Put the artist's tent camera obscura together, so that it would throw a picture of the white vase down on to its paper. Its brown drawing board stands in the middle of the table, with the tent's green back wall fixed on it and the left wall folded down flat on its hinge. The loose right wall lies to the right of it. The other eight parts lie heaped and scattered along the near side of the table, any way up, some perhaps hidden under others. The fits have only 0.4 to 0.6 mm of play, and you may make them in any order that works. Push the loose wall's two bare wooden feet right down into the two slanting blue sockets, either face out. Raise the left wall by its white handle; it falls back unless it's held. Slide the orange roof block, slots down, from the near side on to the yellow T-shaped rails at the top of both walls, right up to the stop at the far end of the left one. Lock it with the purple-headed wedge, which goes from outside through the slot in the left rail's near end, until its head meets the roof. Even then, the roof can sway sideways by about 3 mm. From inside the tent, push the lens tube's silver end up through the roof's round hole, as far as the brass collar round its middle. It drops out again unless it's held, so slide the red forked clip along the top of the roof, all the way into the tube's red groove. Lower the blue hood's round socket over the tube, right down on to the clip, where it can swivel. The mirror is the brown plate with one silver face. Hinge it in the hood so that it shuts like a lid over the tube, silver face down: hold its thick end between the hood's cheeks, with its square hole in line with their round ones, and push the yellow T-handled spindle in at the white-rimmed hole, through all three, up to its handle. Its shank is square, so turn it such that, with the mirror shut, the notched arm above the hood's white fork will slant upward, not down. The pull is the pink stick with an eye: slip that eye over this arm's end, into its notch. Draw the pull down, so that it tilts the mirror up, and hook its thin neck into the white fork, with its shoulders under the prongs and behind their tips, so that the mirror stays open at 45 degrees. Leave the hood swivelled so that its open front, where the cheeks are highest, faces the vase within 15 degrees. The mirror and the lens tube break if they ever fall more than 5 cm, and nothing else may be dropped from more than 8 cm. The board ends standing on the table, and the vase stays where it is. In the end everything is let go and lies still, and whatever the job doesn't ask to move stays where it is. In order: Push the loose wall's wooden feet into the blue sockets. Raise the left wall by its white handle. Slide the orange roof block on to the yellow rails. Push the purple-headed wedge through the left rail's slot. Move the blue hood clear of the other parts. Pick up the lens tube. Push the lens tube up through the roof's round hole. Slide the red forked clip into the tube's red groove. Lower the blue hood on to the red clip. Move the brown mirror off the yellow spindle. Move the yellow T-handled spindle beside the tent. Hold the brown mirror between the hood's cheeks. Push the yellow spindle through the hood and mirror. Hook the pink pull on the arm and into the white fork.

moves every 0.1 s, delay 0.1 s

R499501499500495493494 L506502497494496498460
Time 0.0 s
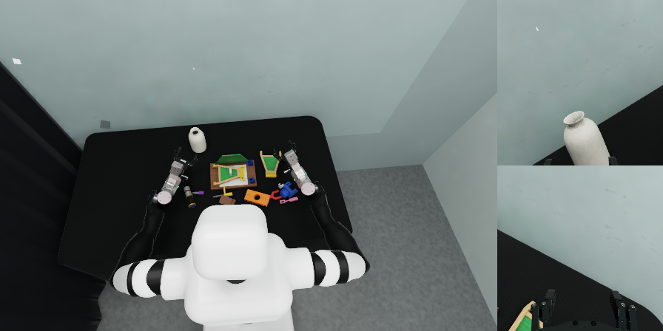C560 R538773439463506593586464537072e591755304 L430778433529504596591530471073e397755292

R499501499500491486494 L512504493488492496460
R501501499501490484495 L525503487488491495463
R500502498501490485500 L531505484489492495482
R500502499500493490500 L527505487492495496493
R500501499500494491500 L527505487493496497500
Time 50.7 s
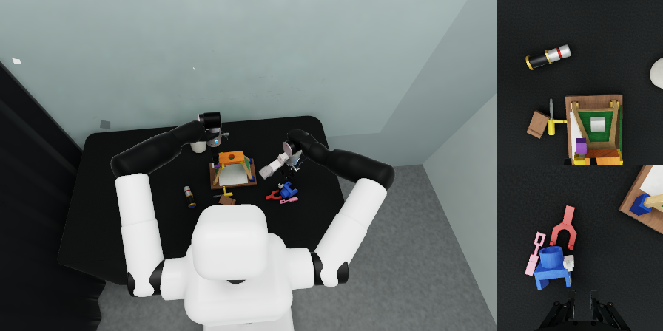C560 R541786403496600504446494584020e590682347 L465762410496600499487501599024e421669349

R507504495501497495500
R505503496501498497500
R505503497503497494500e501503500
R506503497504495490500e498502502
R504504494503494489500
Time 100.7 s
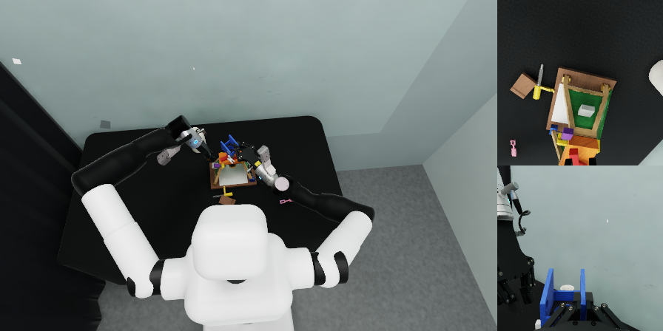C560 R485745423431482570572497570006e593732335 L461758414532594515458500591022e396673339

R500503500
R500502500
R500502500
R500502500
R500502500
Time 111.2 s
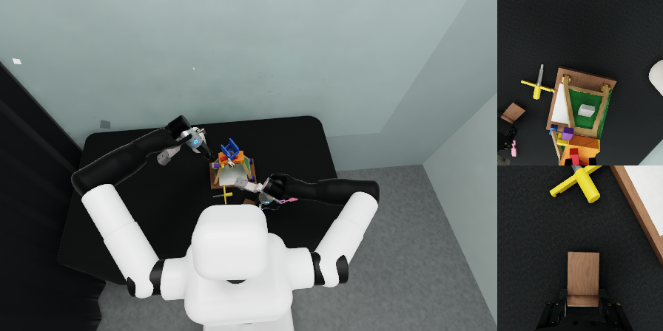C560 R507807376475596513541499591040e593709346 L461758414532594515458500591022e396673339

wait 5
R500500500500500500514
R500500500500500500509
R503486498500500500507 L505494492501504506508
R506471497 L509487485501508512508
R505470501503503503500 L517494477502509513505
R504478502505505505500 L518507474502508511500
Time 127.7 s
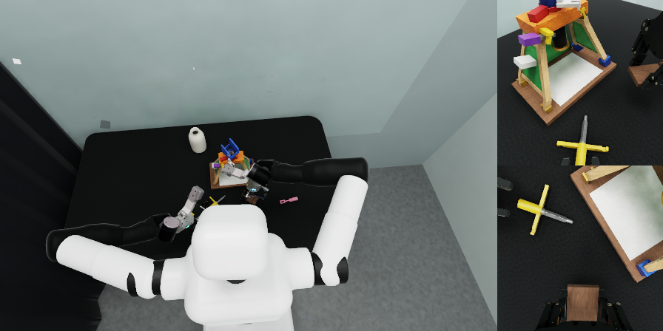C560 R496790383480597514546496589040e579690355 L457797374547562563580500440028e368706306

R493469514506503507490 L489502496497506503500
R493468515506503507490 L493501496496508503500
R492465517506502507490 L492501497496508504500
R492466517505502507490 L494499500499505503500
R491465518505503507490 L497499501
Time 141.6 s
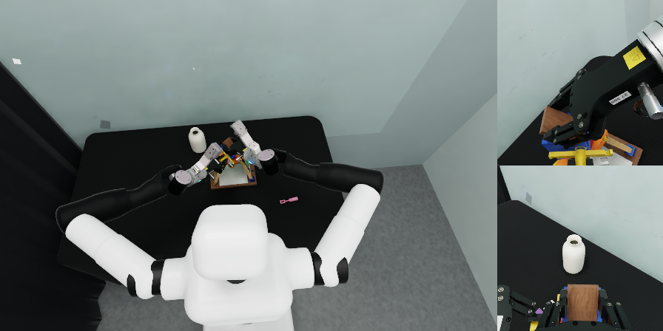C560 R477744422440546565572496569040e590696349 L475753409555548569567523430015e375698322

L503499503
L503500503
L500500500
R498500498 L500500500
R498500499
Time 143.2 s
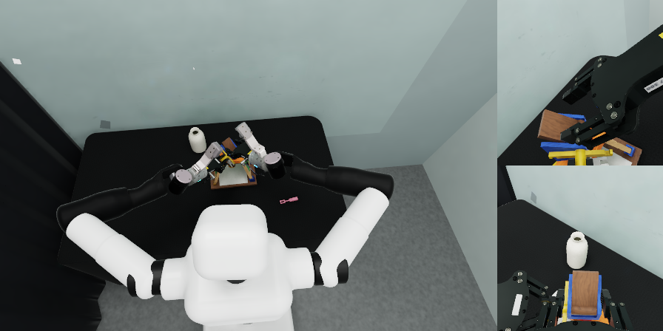C560 R482740415439547564571497570048e597694344 L476753409556549567567521429015e376698323

R519494487497494490480 L498499502486500487490
R521500489496492486480 L498500502486500487490
R525508490495492485486 L498499502486499487490
R529513491495491485500 L498499502486499487490
R531519491496492486500 L498499502487500488490
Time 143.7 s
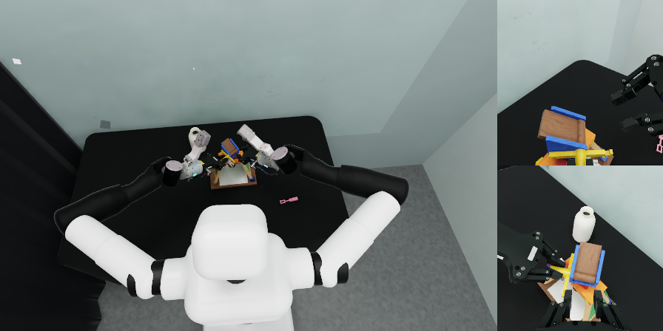C560 R492741406443564551558488580029e602688338 L476753409568549555568487428015e375699321

R532520492496493487500e509500490 L498500502488500489490
R525517493497495490500e506502493 L499500502491500492490
R523517494497496492500 L500500501491500493490
R526522491496495490500 L500499500490500491490
R528523492496495490500 L499499501491500491490
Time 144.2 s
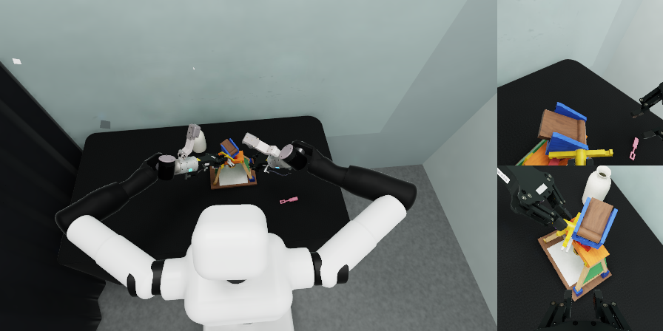C560 R504750401451577540544482588029e605687335 L476753409576546545563462432015e375700322

R527523493497495490500 L499500501491500492490
R528525492497495490500 L500500501490500492490
R529526491496495489500 L500500500490500491490
R529526492496495489500 L500500500494500495514e501508500
R528526492497495490500 L500500501498500499511
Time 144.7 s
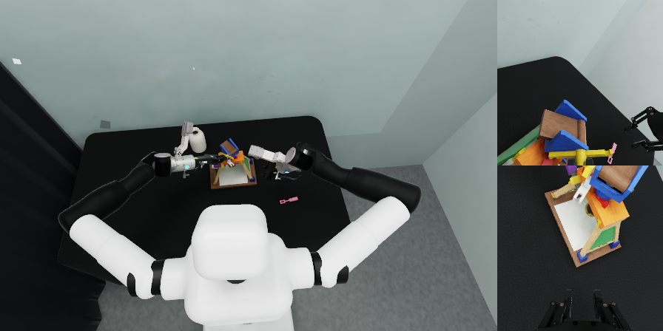C560 R517763396462587530530481594029e607685333 L476753409583541538556443440015e376702323

R528526491497495490500 L501500500500500500509
R518516495497497494500
R518516496497497494500 L494497497
R523521495498495491500 L489494495
R526526492497494489500 L486492495
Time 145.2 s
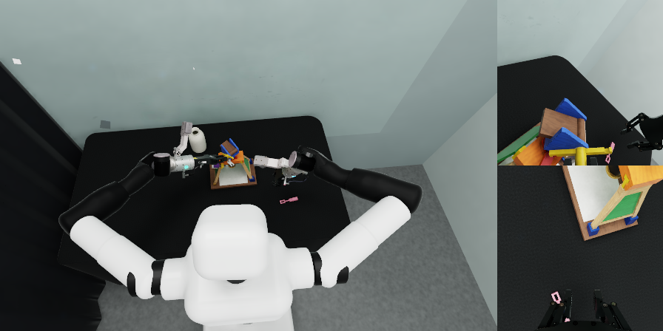C560 R528773392473593523518481597029e607684332 L475753409583541538556442440024e376703322

R525526492496494489500 L482491494
R526527492496493488500e495503507 L477490493
R522523494497494490500e496505506 L478492494
R519522493496495490500 L478496497
R518519494496494490500 L479499499
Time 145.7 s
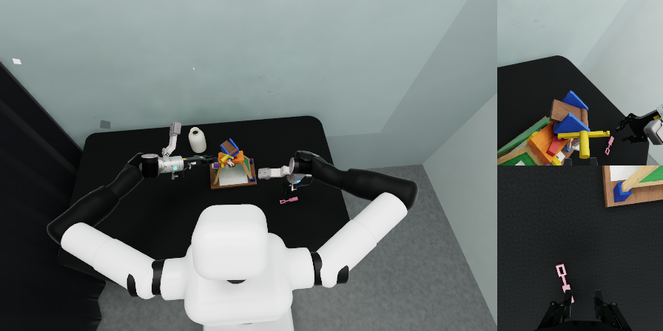C560 R539785388489598515502485599029e604684335 L465749405583541538555443440024e372701315

R517517494496495491500 L479501501
R512511498498497494500 L486502500
R510509499498497494500e496507505 L493501500
R509509498498496493500e496508507
R507509498498497494500
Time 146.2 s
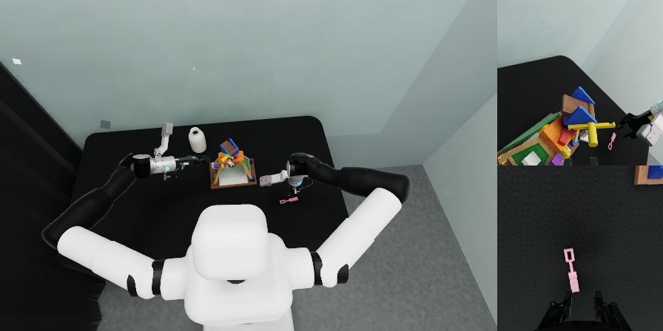C560 R545791386501599510493490599029e601684339 L459749405583541538556443440024e370700312

R506507499498497494500
R507507499498497495500
R505505500499498496500e499506502
R506505500498496493500e493505507
R506506498497494490500
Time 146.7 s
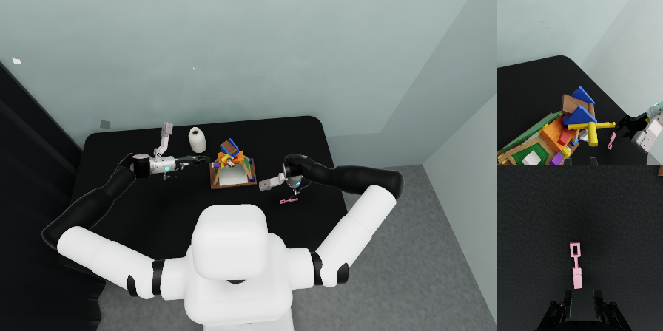C560 R548794385510599508486494599029e598686342 L459749405583541538556443440024e370700312

R505505500497494490500
R504502501499497495500
R502500503
R502500502
R502500501
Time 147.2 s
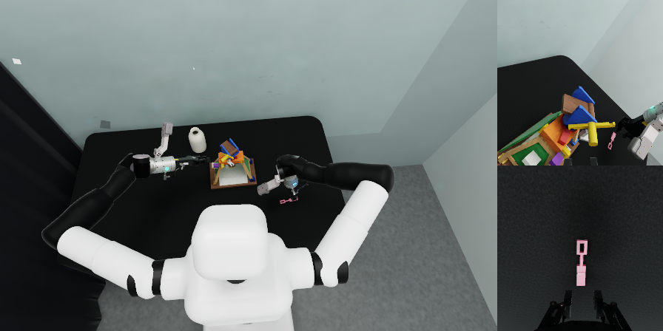C560 R550796385520598505478499598029e592685347 L459749405583541538556443440024e370700312

R502500501
R502500502
R501500501
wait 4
R504509500
R508519500499501499500
R509526498
R506527499
R504522499e503521500
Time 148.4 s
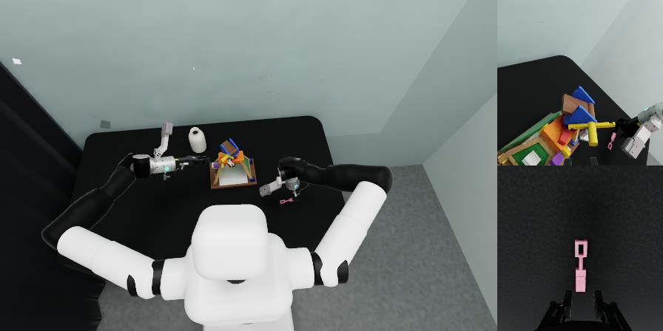C560 R552803386521598505480499598029e592689347 L459749405583541538556443440024e370700312

R503518499e504520499
R500511497499501501472
R500504498499500500472
R499500500500500500483
R499500500500500500488
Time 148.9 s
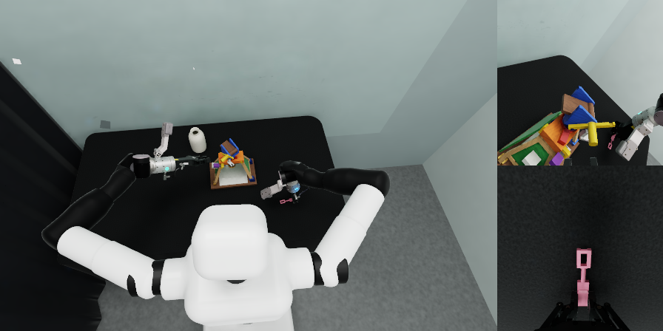C560 R554808385521598505479500598013e593694347 L459749405583541538556443440024e370700312

R499500500500500500488
R498500500500499500488
R498492500
R499483500
R500470500
R502462500
R501475502e508490492
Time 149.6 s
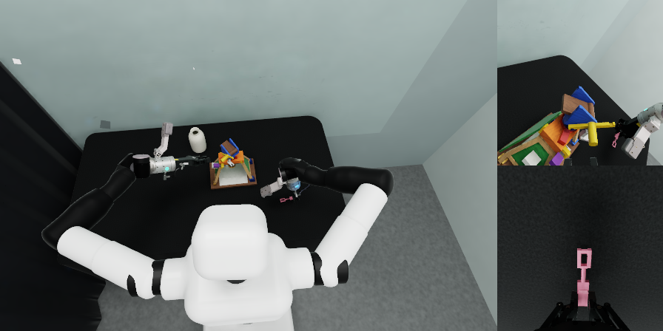C560 R553800385521598504479500598013e594691346 L459749405583541538556443440024e370700312

R501491502e505500496
R500501498
hold
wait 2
R497498500502505506490
R494496500504510512490
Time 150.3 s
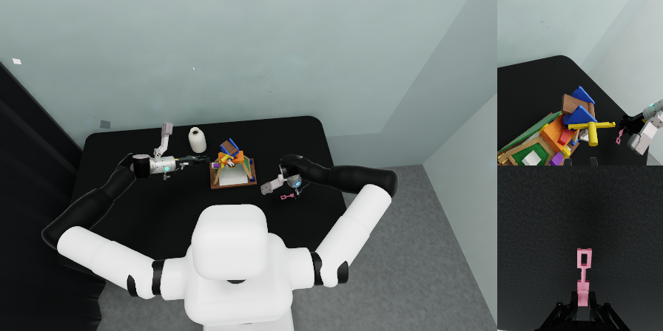C560 R553796386520598505480499598013e597689343 L459749405583541538556443440024e370700312

R490492501505512515490
R485489501505511515490
R479484503505511515490
R476481503505511514490
R472478504505511514490
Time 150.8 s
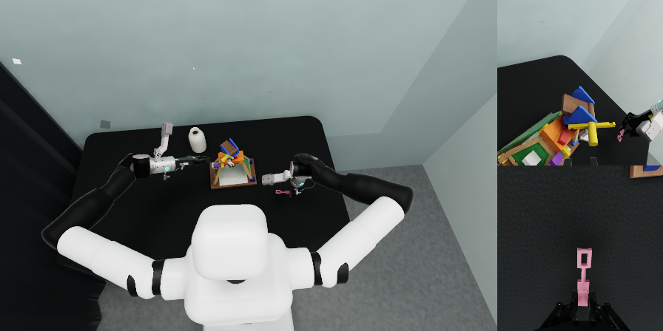C560 R546790386496599511501489599013e606693334 L459749405583541538556443440024e370700312

R469477504505511515490
R467475505505510515490
R465474505505510514490
R463473506506511514490
R462473505505511514490
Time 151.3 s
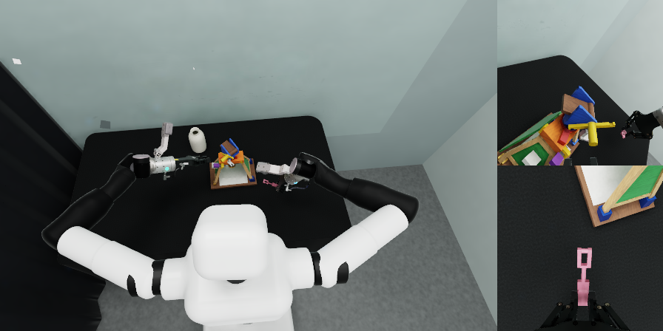C560 R529778389474594523525484596013e610698329 L459749405583541538556443440024e370700312

R462474505505510514490
R462474507505510514490
R461476506505510514490
R461477507506510515490
R463481506505510515490
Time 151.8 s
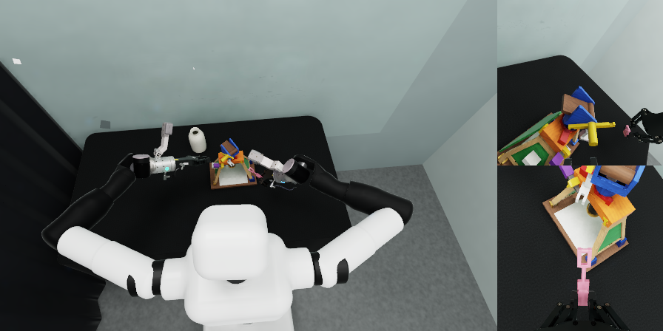C560 R510765392457582538548485587013e609704330 L459749405583541538556443440024e370700312

R467484506504510514490e493509508
R479491503503505508490e495504506
R482494503503505508490
R481494506503508510490
R483497502502506508490
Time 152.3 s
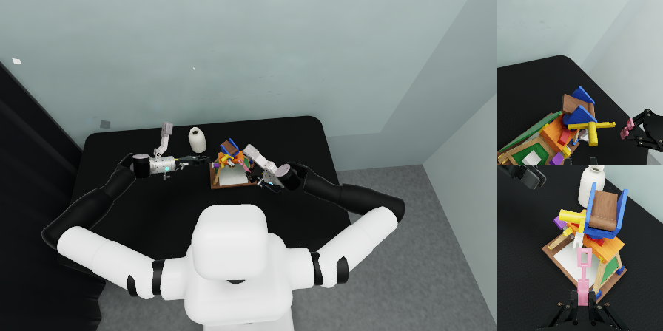C560 R498758396448569550563491577013e607709332 L459749405583541538556443440024e370700312

R486499503503505508490
R487500505503506510490
R488502503502506509490
R492503500501504505490
R494504500
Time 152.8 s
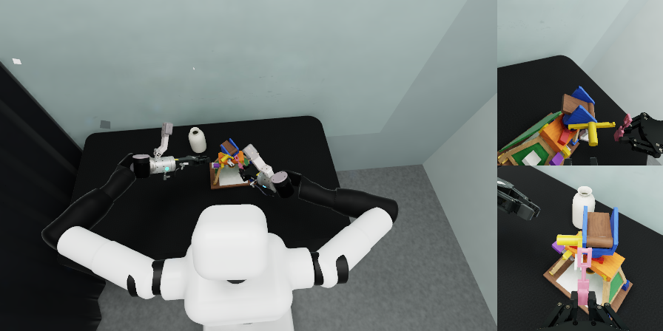C560 R491757398445559559572497569013e605714333 L459749405583541538556443440024e370700312

R495505503500501501490
R495505505500501502490
R495506504500501502490
R495506504500501502490
R496505502
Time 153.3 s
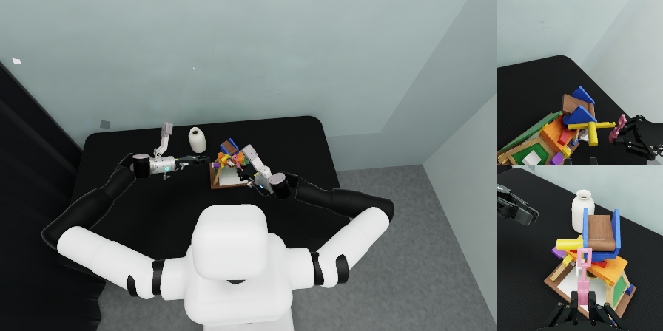C560 R489758400444556561573499568013e603716334 L459749405583541538556443440024e370700312

R498503501
hold
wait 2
R498502500
R498502500
R497503499501500500490
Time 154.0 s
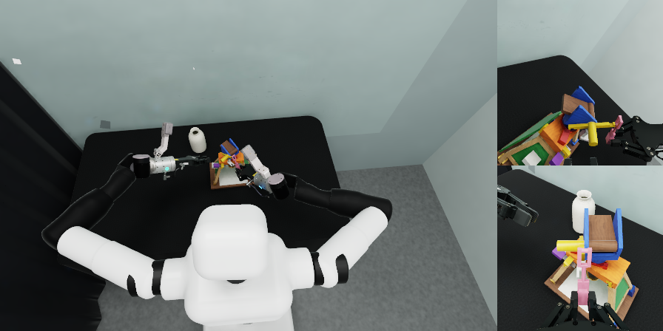C560 R488759400444556561573500568013e602717335 L459749405583541538556443440024e370700312

R497503499
R497504499
R498502501
R499502502
R499502502
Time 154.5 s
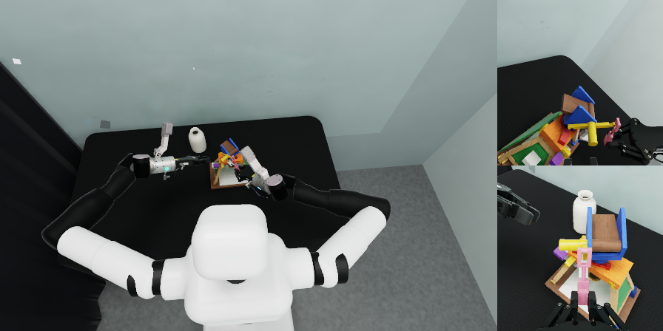C560 R487761400444555561573499568013e601718336 L459749405583541538556443440024e370700312

R499502502
R498502501
R498501500
hold
hold
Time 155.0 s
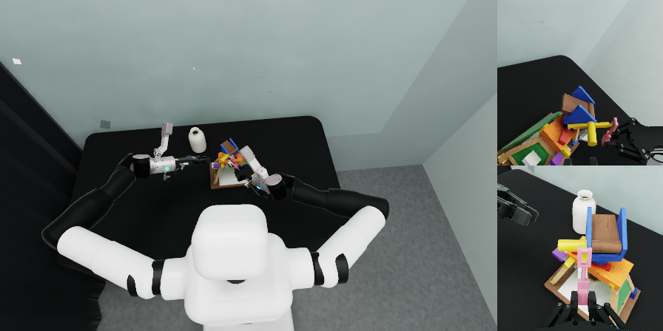C560 R487761401444555561573499568013e600718336 L459749405583541538556443440024e370700312

hold
R499501501500500499490
R498502502499501499490
R497502503499502499490
R497501504499502499490
R499502502
R501502500
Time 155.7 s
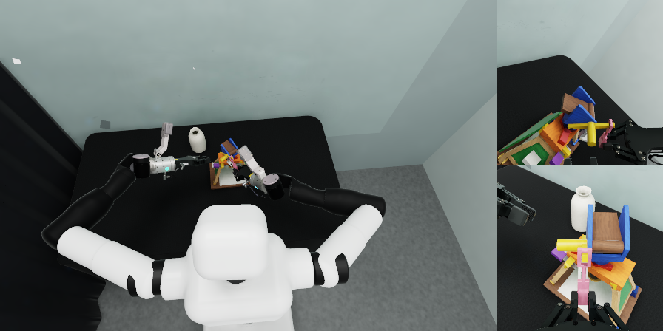C560 R485763401446557562575499566013e599719338 L459749405583541538556443440024e370700312

R502503499502500501490
R503505498
R502508498503499502490
R501507500505499504490
R502509500504499504490
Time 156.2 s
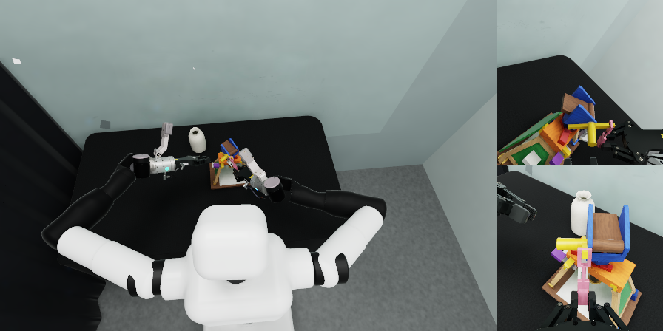C560 R485764402444552564574498567013e600720336 L459749405583541538556443440024e370700312

R502509501504499504490
R503509502504499505490
R503510501503499504490
R503510502504499503490
R502510502504499503490
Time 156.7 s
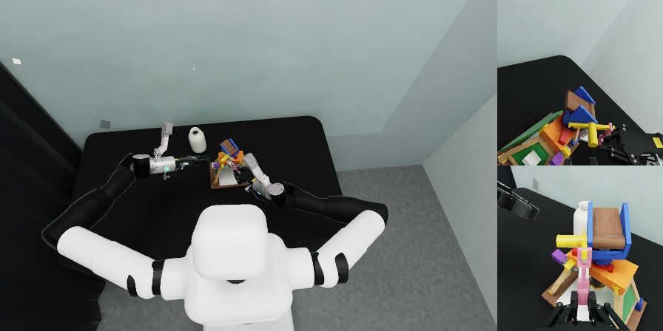C560 R485766402438541566573499569013e601723333 L459749405583541538556443440024e370700312

R502510502503499503490
R502509502503499503490
R501509503504498504490
R501509503503499503490
R501509503503499503490
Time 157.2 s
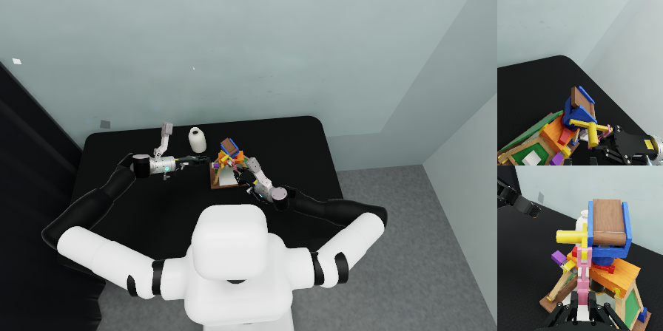C560 R485769404433532567571499571013e601725331 L459749405583541538556443440024e370700312

R499507503504498503490
R500508502503499502490
R500508503502499503490
R499508503503498504490
R500508503502499502490
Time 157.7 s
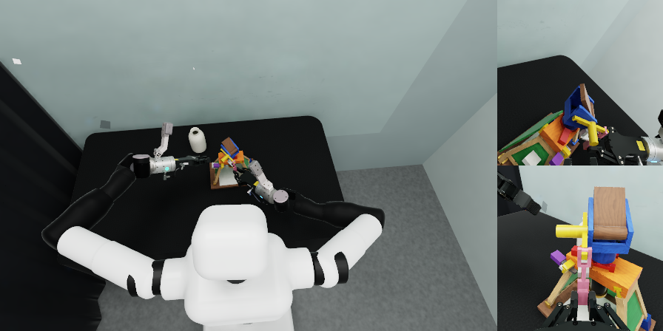C560 R484772405429523567569499573013e600728331 L459749405583541538556443440024e370700312

R500506502
hold
hold
hold
hold
R500500501502500502490
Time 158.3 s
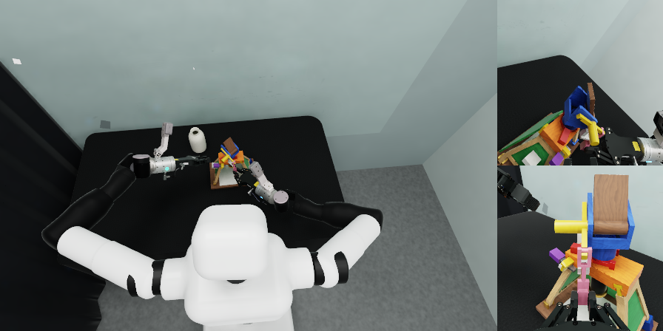C560 R484773405429522567568499573013e599729331 L459749405583541538556443440024e370700312

R499500502504500503490
R498502502504500503490
R497500502504501504490
R497500502504501504490
R498500502504501504490
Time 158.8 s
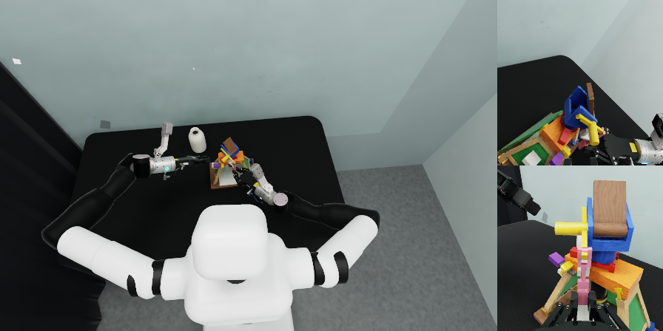C560 R483773406428513568569498573013e597732331 L459749405583541538556443440024e370700312

R498501502504501504490
R498501502503500504490
R498501502504500504490
R498500503505500505490
R497500503505500505490
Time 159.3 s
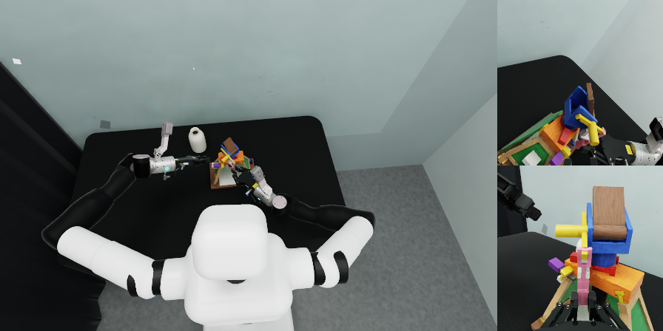C560 R482773407428503569569498572013e594735331 L459749405583541538556443440024e370700312

R497500503505500505490
R498498502504500505490
R498497501502500504490
R499495501502500503490
R499494501502500503490
